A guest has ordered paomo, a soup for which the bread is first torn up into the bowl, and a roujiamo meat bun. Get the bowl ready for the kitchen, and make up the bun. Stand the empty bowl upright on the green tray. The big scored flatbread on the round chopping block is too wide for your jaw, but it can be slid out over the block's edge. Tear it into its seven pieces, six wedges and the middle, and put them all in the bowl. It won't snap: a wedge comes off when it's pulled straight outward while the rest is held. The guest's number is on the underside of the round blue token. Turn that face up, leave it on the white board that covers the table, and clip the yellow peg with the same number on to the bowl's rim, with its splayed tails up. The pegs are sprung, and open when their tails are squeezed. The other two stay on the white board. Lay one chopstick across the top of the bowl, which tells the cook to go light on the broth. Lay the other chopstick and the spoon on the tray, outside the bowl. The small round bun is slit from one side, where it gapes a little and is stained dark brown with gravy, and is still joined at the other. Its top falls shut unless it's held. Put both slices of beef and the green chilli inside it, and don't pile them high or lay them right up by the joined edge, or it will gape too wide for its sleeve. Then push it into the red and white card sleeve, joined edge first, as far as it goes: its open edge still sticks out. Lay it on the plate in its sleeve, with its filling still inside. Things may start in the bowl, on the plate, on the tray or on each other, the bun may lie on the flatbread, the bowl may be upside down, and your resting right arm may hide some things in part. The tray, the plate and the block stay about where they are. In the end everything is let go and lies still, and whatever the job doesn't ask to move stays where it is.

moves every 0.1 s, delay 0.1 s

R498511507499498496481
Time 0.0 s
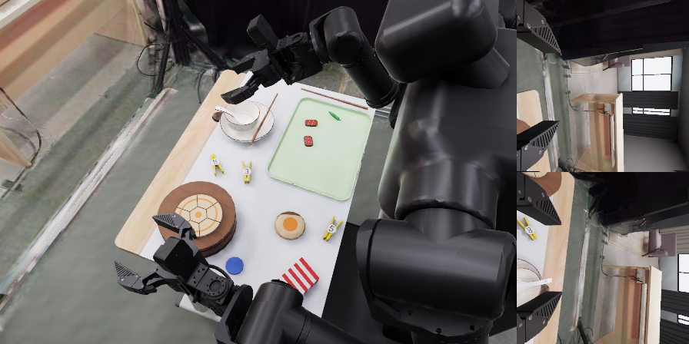C555 R476666439421558519522498597108e594658414 L434669330418528549551500586108e565659263

R497521514499496491481
R495533527499494486460
R493540532498493484460
R493544535498493482460
R493545533498492481475e478464557
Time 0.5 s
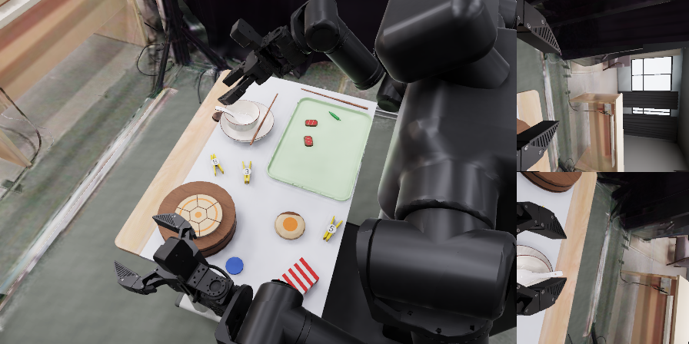C555 R474681449434574509512499599064e588653428 L434669330418528549551500586108e565659263

R495536529498493485483e481464548
R497528528500496488491
R498515513500498494495
R498503504
hold
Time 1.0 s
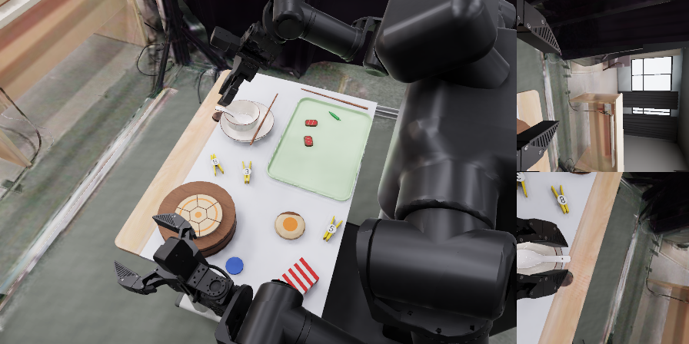C555 R473695459449586501503500600041e579641445 L434669330418528549551500586108e565659263

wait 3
R497510500500501497500
R494520500500501495500
R493523498500500496500
R494520499
R497516500
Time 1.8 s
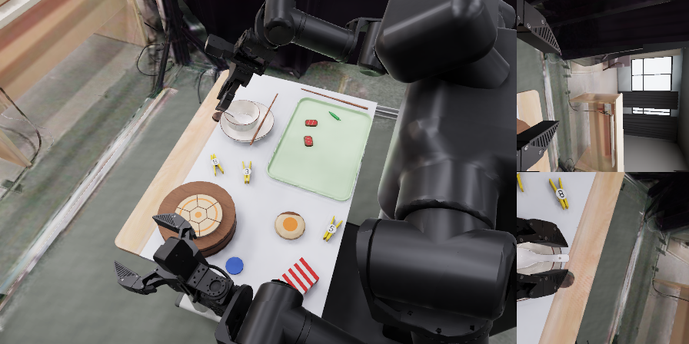C555 R470702460453588502504500600041e576640444 L434669330418528549551500586108e565659263

R498513500
R499507499500501500466e500496505
R500502499500500500466e501494506
R500500503501500500475
R500500501501500500492
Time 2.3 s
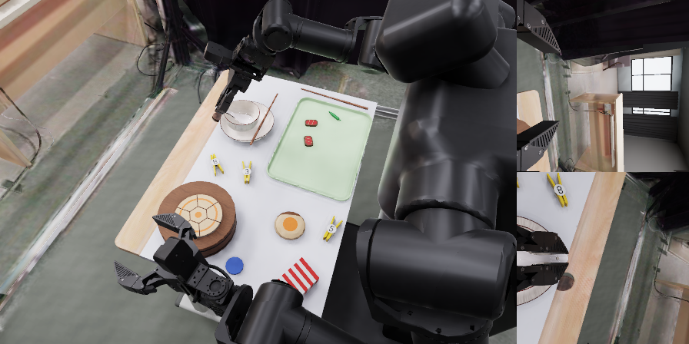C555 R470706459454589502504500600016e576639445 L434669330418528549551500586108e565659263

R500500499500500500492
R500500499500500500492
hold
R500486500
R500473500
R500454500500499500490
R505444500501498500490
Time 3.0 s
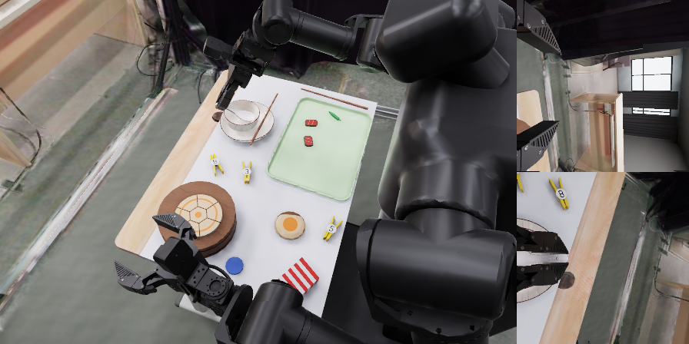C555 R471700459455589502503500600016e576638447 L434669330418528549551500586108e565659263

R525460497503492497490
R547484493505486493490
R562508494507484490490
R565519489506483489490
R567523487506483488490e541460524
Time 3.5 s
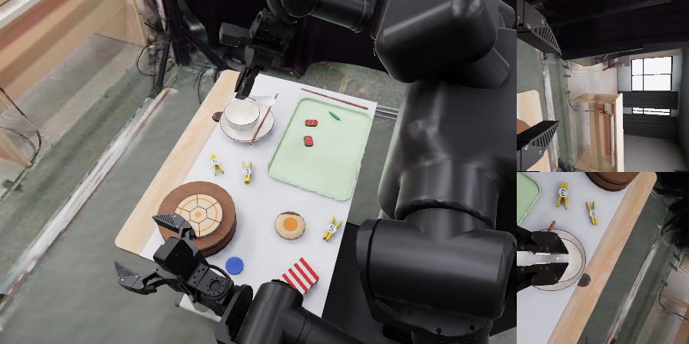C555 R490689455464593499483495598016e585626457 L434669330418528549551500586108e565659263

R565522487506483489490e537455521
R567522490506484489490
R567523488505483489490
R567523487505483488490
R568522487505483488490
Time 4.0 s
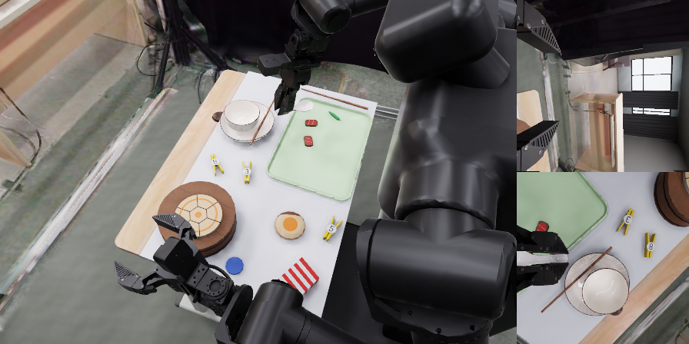C555 R521700449482598500454491588016e602606466 L434669330418528549551500586108e565659263

R566521485505483489490
R568521486505483488490
R567521484504483488490
R566520484504483489490
R558519484503486490490
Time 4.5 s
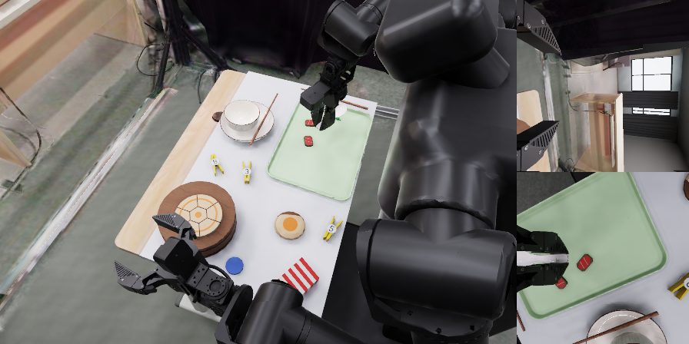C555 R553710443499600507428494569016e607595467 L434669330418528549551500586108e565659263

R551519486502489491490
R530523490501493495490
R516526493500497497490
R506522496
R504516498
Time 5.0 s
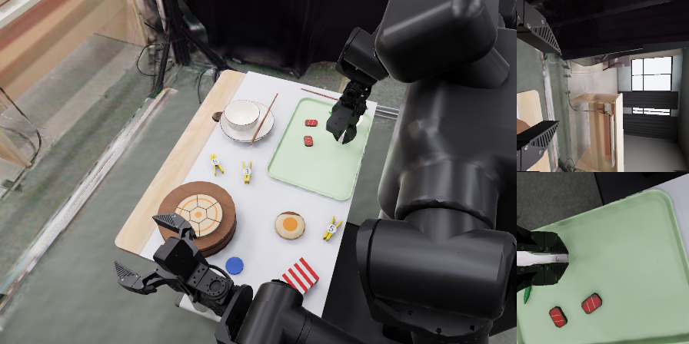C555 R569721439507599511419499558016e610600466 L434669330418528549551500586108e565659263

R502508499500500500521
R501502499500500500521
R500500500500500500518
R500500500500500500508
hold
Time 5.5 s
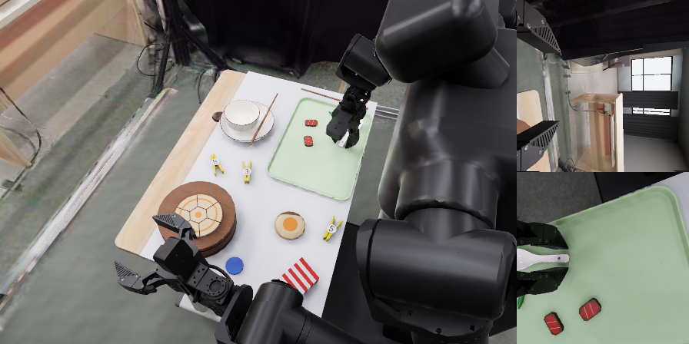C555 R569723439508599511419500559034e610603465 L434669330418528549551500586108e565659263

hold
hold
R497488500
R494475500
R469473506499497503500
R450478511499494504500
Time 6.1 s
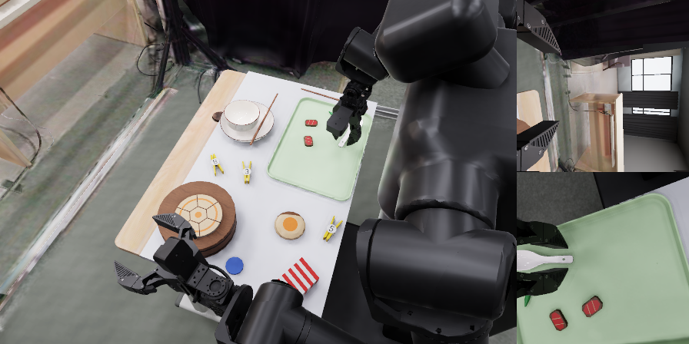C555 R568718439509599510419501558036e609601466 L434669330418528549551500586108e565659263

R438481514499493505500
R436484513498494505500
R434484514498494505500
R434484514498494505500
R434484514499494506500
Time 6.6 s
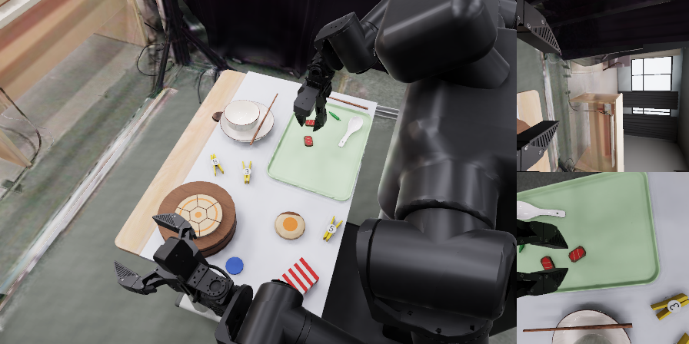C555 R538709445502600507412498548036e604605465 L434669330418528549551500586108e565659263

R434483515499494505500
R438484513498494505500
R439484514499495505500
R452487512499496504500
R461490508499497503500
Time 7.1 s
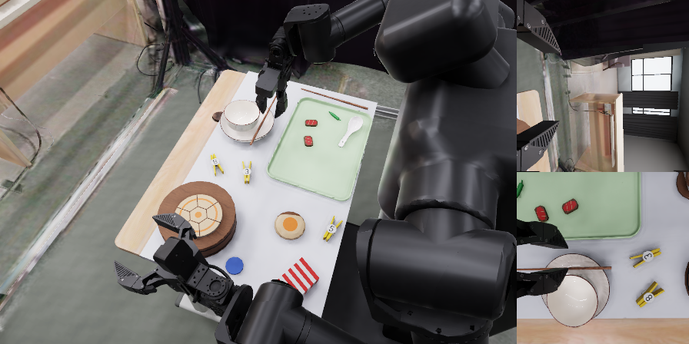C555 R508701451494600504408493538036e594613464 L434669330418528549551500586108e565659263

R480495505
R492498501
hold
hold
R499511501
R499523502
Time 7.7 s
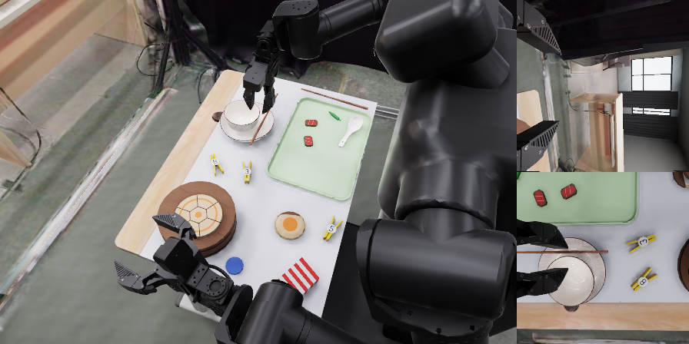C555 R501700453492600503407491536036e589616463 L434669330418528549551500586108e565659263

R501528501
R502527500
R502520499
R502515499
R500508499500499500464
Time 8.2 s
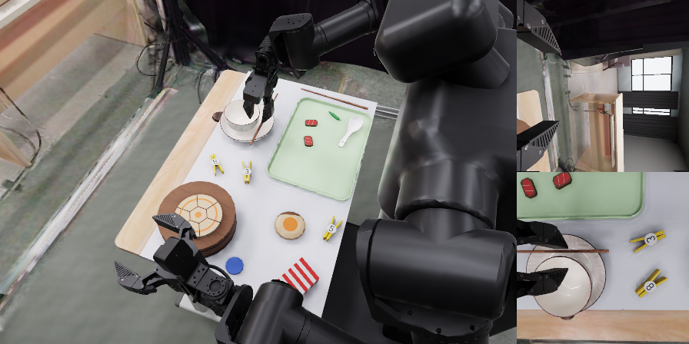C555 R500711454492600503407491536036e588620461 L434669330418528549551500586108e565659263

R500503499500499500464
R500501500500500500474
R500501500500500500493
hold
hold
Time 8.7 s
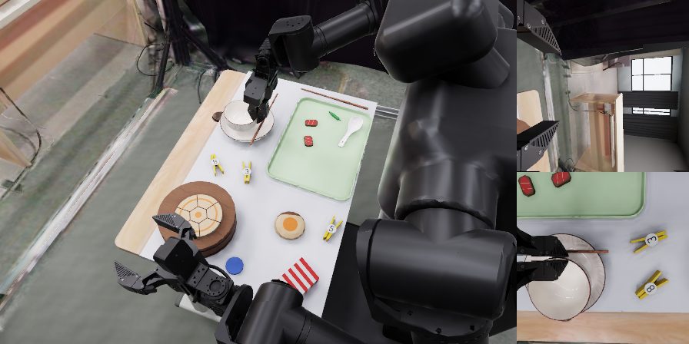C555 R500712454492600503407491536005e588620461 L434669330418528549551500586108e565659263

R501489500
R501478499
R503470495
R506468491
R518476479
R528484469
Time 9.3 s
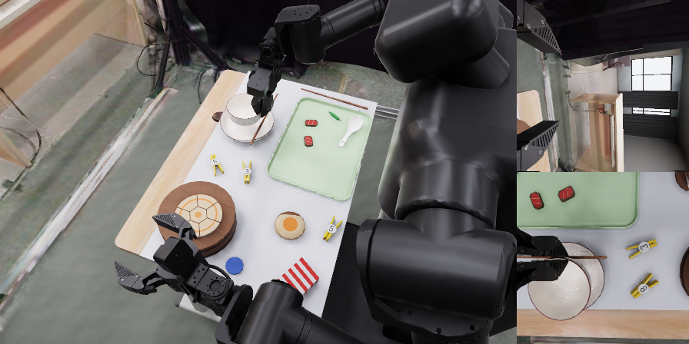C555 R504702450492600503407492536005e591615463 L434669330418528549551500586108e565659263

R538493458
R542497455
R545501453
R546503453
R544506454
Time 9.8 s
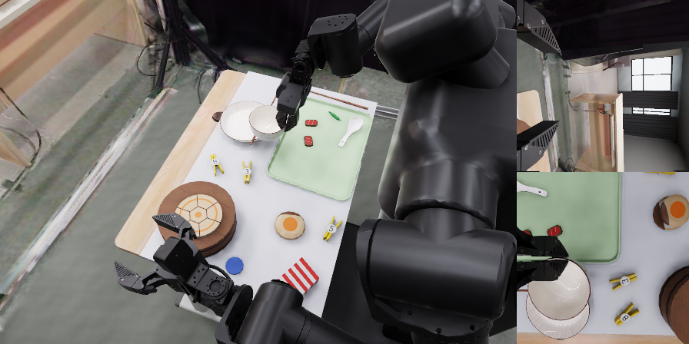C555 R523699431491600504407490536005e598613464 L434669330418528549551500586108e565659263

R542507455
R533514464
R524519473e508521488
R512523487e511519489
R508527494
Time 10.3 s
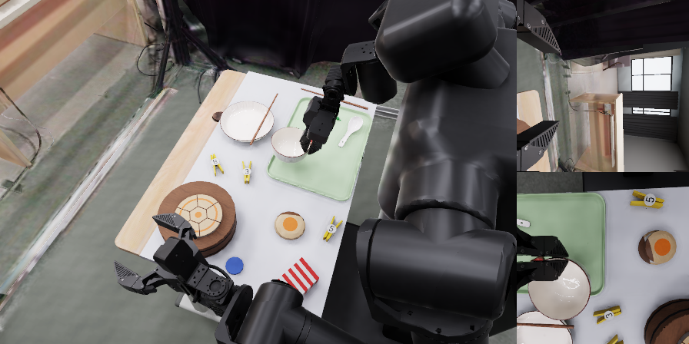C555 R539705414491600503407491535005e600621460 L434669330418528549551500586108e565659263

R501520500
R500513500
R499506500500501501526
R498501500500501501526
R499500500500500500521
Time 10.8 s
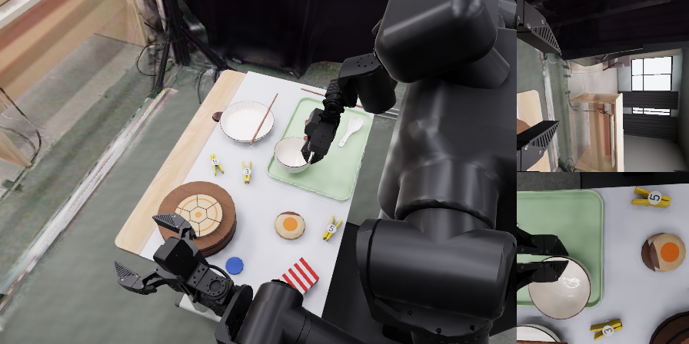C555 R540713414492600503407491536015e603625458 L434669330418528549551500586108e565659263

R499500500500500500508
hold
hold
hold
R499489501
R499478501
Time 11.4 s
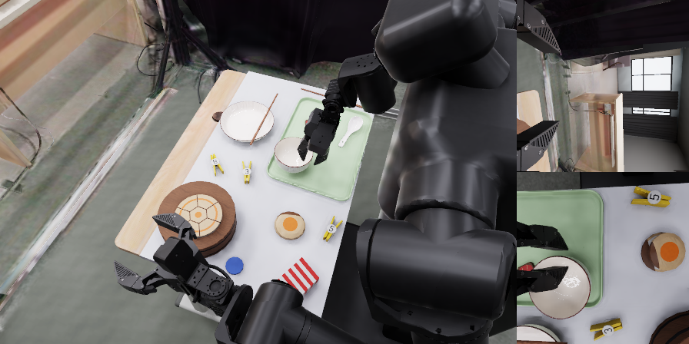C555 R540712414492600503407491536029e603624458 L434669330418528549551500586108e565659263

R489476514498500500500
R480481527497500500500
R469488544498501501500
R467497549497501500500
R465500554498501500500
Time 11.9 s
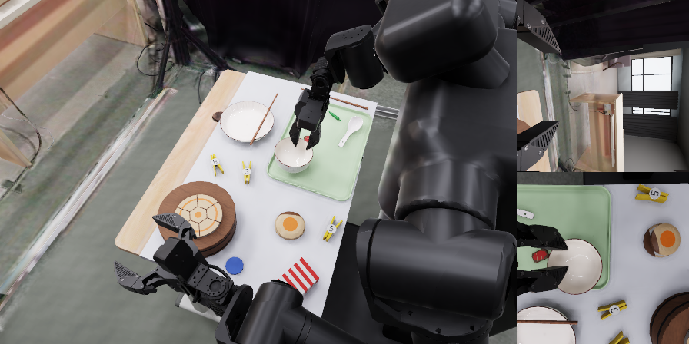C555 R532705424494600497407495535029e604615462 L434669330418528549551500586108e565659263

R466500554498501500500
R466500553497501500500
R465500553497502500500
R468500548497502500500
R470500543496501501500
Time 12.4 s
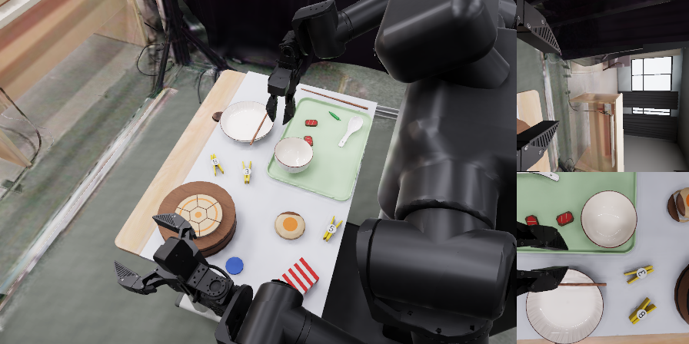C555 R516706449495599491407499536029e601611464 L434669330418528549551500586108e565659263

R475499534497501501500
R480499528
R488499514
R496500504
hold
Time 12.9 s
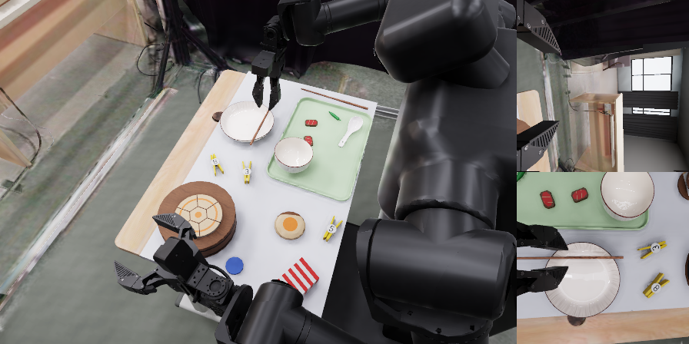C555 R507706462494599488407499537029e595616463 L434669330418528549551500586108e565659263

hold
hold
R500510499
R500520499
R501524498
R502522498
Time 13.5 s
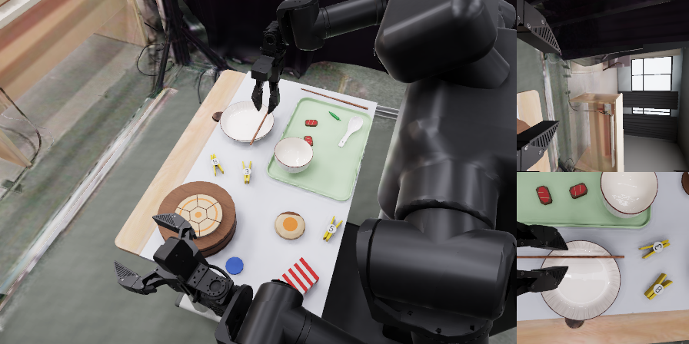C555 R506711462494599488407499536029e594618462 L434669330418528549551500586108e565659263

R501517498
R501513499
R501507500499500499471
R501502500499500499471
R499500500500500500480
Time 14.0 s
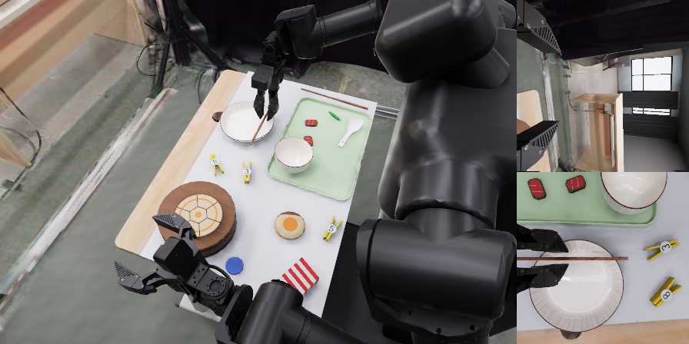C555 R507717461495599487407500536013e593621461 L434669330418528549551500586108e565659262

hold
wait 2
R503488499 L511506505496504498500
R506477498 L523511509492507496500
R519472490 L537517516487511493500e493487465
R532474480 L547522520483515491500e486486462
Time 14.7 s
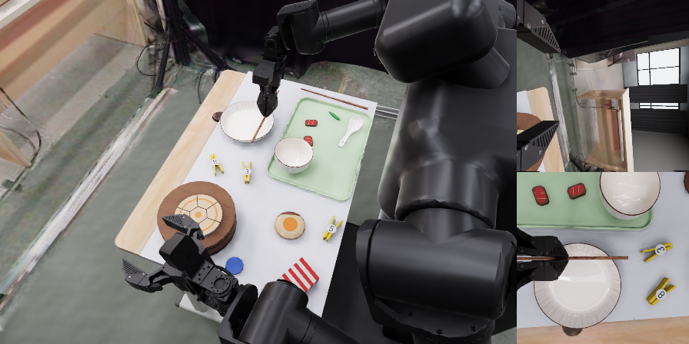C555 R509712460495599487407500537005e595616462 L440673333422536552557504582108e564658258

R545479472 L553524522481517491500
R550482469 L556524524481518490500
R554491467 L557524526481518490495
R555498467 L555522526481518491495
R558501467 L555522526481518491495
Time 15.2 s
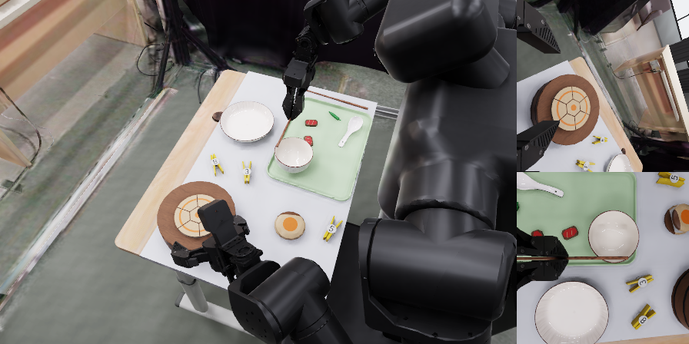C555 R529703446492599487407498537005e606592467 L468687343448568553580516558107e551654246

R558501467 L554521525481518491500
R551515470 L554522525485520492500
R530514483 L529511516488511495500
R528520483e499507501 L526515510483509495500e413477528
R520528488 L537518514477512492500e403473551
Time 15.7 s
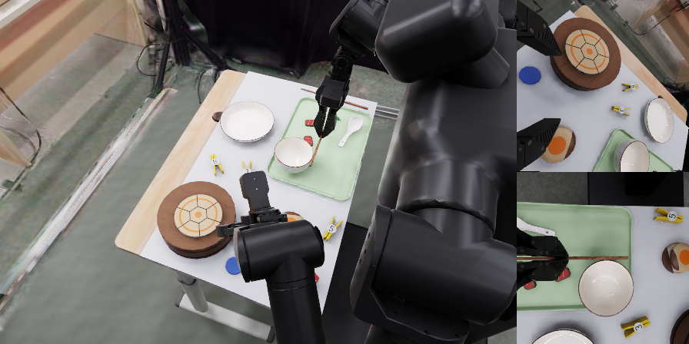C555 R550707433494599487407499536005e607580467 L493699353473585545595515529103e526653253

R520535486 L557523519471519489500e404473576
R510531494 L564526519467522487500e408469593
R506526497 L568529518464525487500e416464608
R503519500 L556528511465524490500e430461605
R503515499 L540527504467521495500e448461596
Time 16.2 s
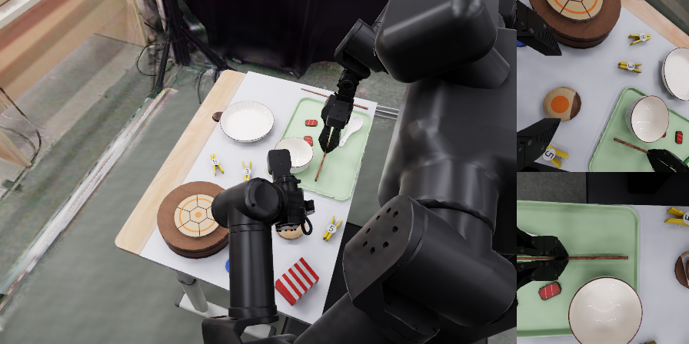C555 R555721429494599487407499536005e609592467 L517707364496596528600502506103e505649272

R502508500500500500516 L512520496478513501500e468468561
R502503500500500500516 L491510495493503504500
R501500501500500500513 L495503497
R501500501500500499506
Le497496501
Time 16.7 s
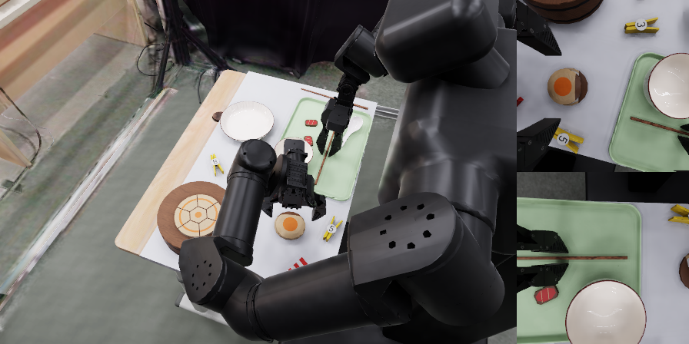C555 R556724429495599487407500536019e609595467 L523713364500600505600500491103e492639294

Le497496501
R499500502
R499500502
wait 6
R498489502499499501500
R497477503499498501500
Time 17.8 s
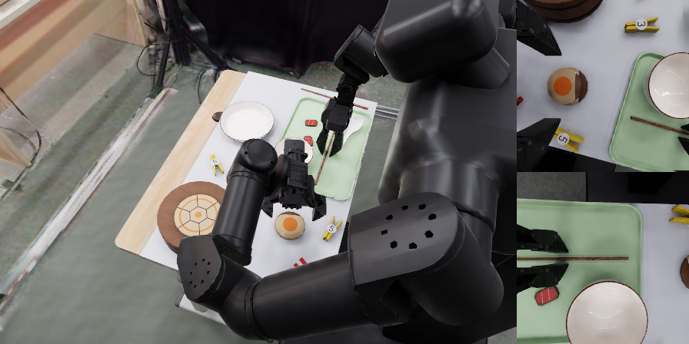C555 R556724429495599486407500536020e609594467 L523713364500600505600500491103e492639294

R487476514495489501516
R478482521491481502516
R474489535492481502518
R474492534491481502511
R476494528493485503508
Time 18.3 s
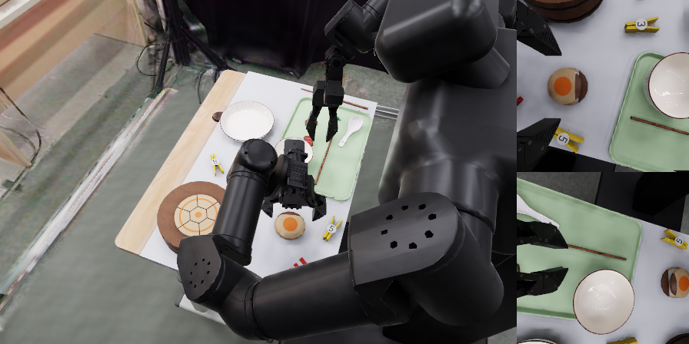C555 R549715437500596472400502509038e607587468 L523713364500600505600500491103e492639294

R479496522495489503500
R488498510497494502500
R493499504
hold
hold
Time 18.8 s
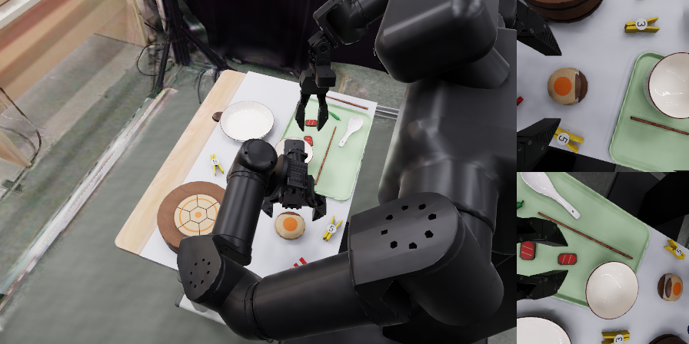C555 R543713444501594466400500496043e608596467 L523713364500600505600500491103e492639294

hold
R499510497 L499510498500501500500
R498520496 L499521497
R499523493 L501524497e503504498
R500521494 L502523499499501499500e498498500
R501516495 L499517499
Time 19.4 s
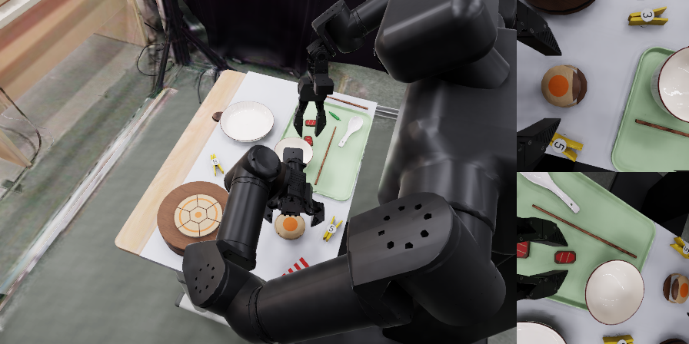C555 R542720443501594466400499495043e608603465 L523721364501600505599500490103e493641293

R501512496 L501513499
R501506498 L502507500500499499469
R502503498 L502502500500499499469e488487502
R502501499500500499476 L501500500500500500474e485482504
R501501499500500499476 L496500498500501501488
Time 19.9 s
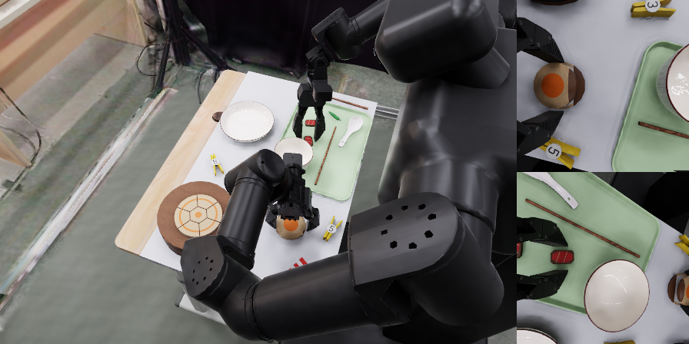C555 R542724442501594466400499496041e608607464 L523725364501600506599499490080e492639293

R501501499499500500482 L499501498500501500495
R500501499500501500493 L499501498499500500495
R501501499500501500494 L499501498499500501495
R501501498500500500494 L499501499500500501505
R502501498500500499494
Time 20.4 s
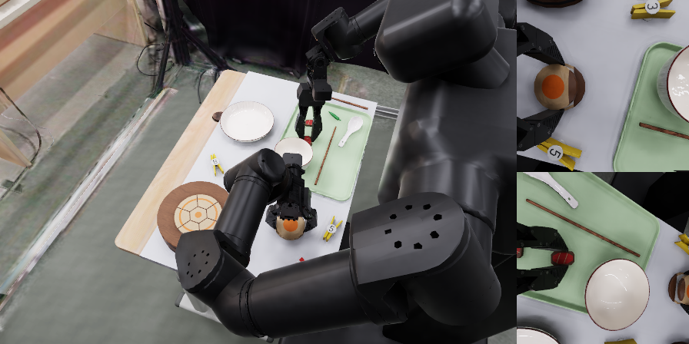C555 R541724442500594466400499496026e608607464 L523725364501600505599500490077e490636294

R502501498500500499504 Le498497502
R502501498 Le498497502
R502501498
R502501498
R502501498
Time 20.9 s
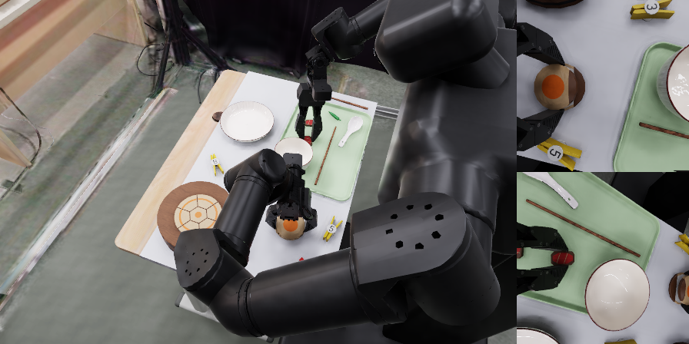C555 R541724442501594466400500496026e608606465 L523725364501600506599500489077e489636292

R502488499 L500499499505500499500
R501475501 L500497499510500499500
R496459495 L500495499514500499500
R493450485500501501500 L501494499517500498500
R488459466500501501500 L502493498519500498500
R485472453501502500500 L505493497518501497500
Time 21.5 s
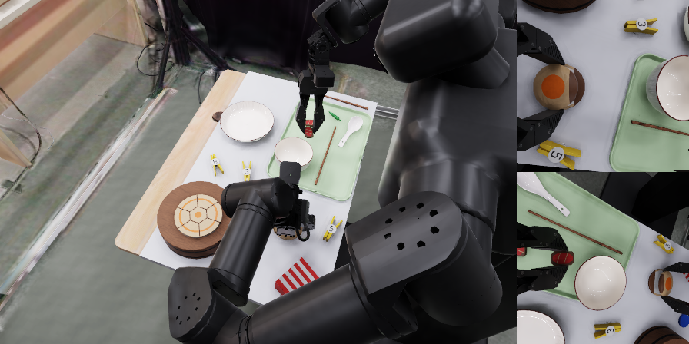C555 R540708437500594466400500499026e607593467 L521723364502596529599501490077e489635275

R480485439499502500500 L507494495517501497500
R477492436499502501500 L505494495518500497500
R475496432498503502500 L506495494518500497500
R475495433498503502500 L505496493517500497500
R476504434498504502500 L505497493517500497500
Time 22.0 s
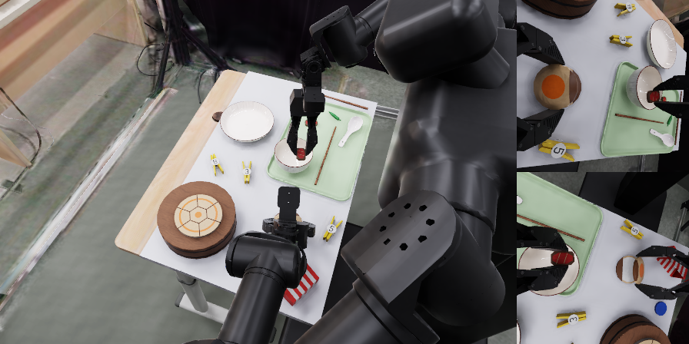C555 R531703409500595467400501504026e606609463 L521719364506580560599501489077e494630252

R476512435498503502500 L502499492517500497500
R481521439497502500500 L502501492516500497500
R483527445498502500500 L500501492516499497500
R488526458 L500502492514499497500
R492522465499501500500 L500503492512500498500
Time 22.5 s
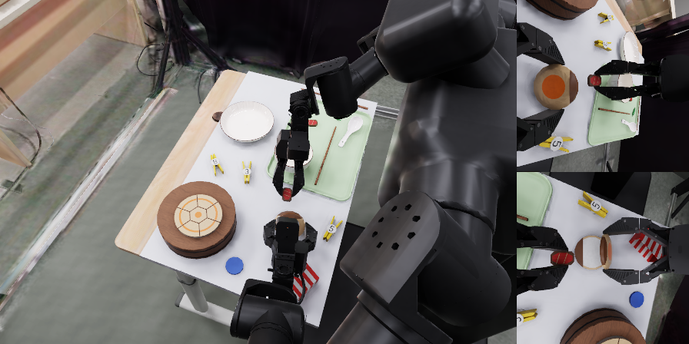C555 R521713381496594466401500510026e595638448 L522716362509555583599500489077e502630241

R494519474 L500503496506500499500
R497518477 L500504499
R498513484
R498509489
R498505495500500500514
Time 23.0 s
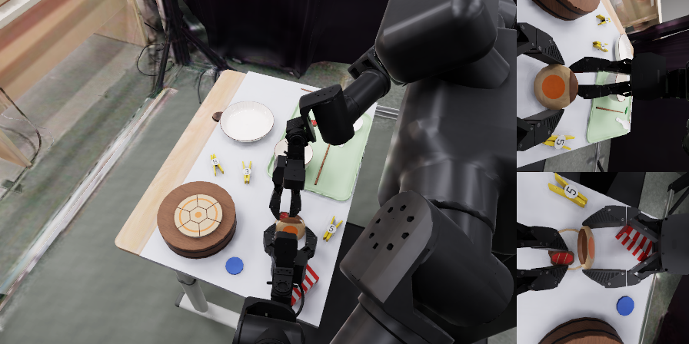C555 R519721369496594465401500511026e590646440 L522717360510549587599500489077e504632241

R498502499500500500510 Le504502498
R499500501501500500507 Le504502498
hold
hold
hold
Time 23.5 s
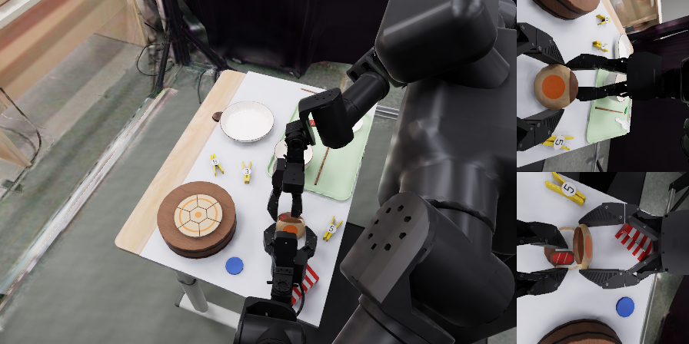C555 R519722368496594466401500511035e589646439 L522717361510548587599499489077e505633241

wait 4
R500491507
R501482514
R501477531500502501500
R503476543500503501500
R509476552500511500500
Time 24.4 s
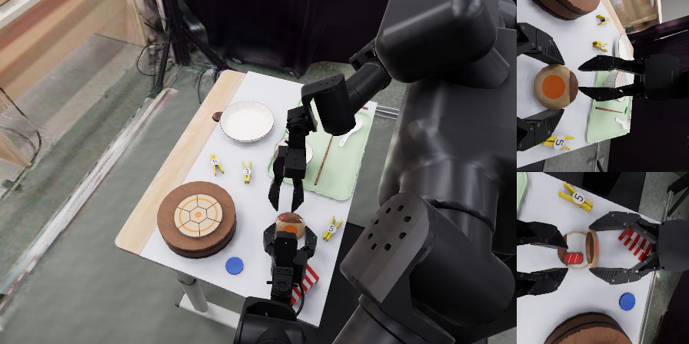C555 R520715376496594465401500512035e593641444 L522717361510549587599499489077e505633241

R513474553500519500500
R518478554501525500505
R520483555501527500505
R523491555500528499505
R523497556501528499500
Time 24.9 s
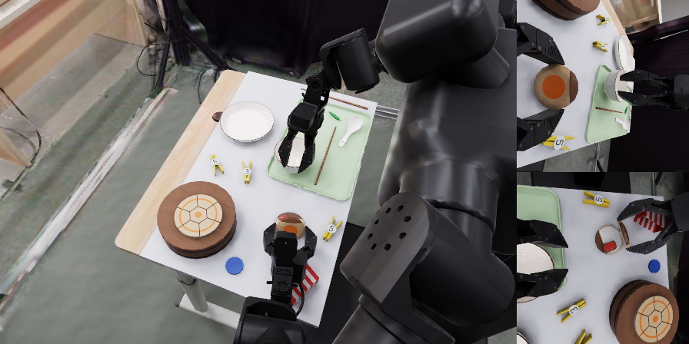C555 R527703405480593470415499553040e615627451 L522717361510549587599499489077e505633241

R524501557501529499500
R524501555500529499500
R524505556500529499500
R522508556500529499500
R523514557500530499500
